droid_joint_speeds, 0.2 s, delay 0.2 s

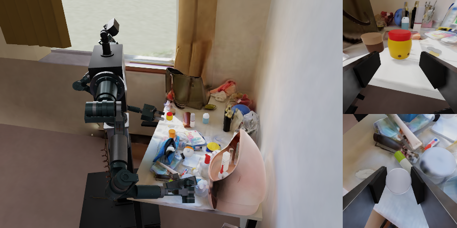R joints -94 17 67 -96 112 70 -104, 299 -428 55, -12 64 -76, 98 17 -1, 36. L joints -34 -104 113 -112 2 -13 26, 310 254 25, 95 -17 -27, -18 -98 0, 63. Camera 149 -1369 1162, 11 82 -56, 99 -14 0

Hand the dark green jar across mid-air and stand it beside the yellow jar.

[0.36, 0.15, 0.00, -0.35, -0.29, 0.19, 0.65, 0.60, -0.06, 0.57, 0.53, -0.41, 0.16, 0.55, -0.02, 0.23]
